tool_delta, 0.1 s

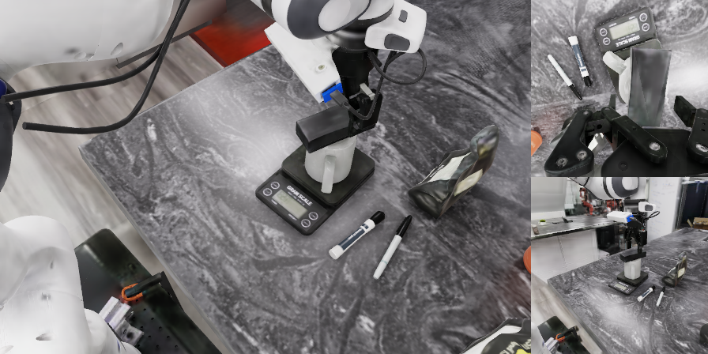R 116 613 546, 1 100 0, -45 1 89, 77. Camera 779, 0 82 57, 100 0 0

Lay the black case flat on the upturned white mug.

R505504441499501500499
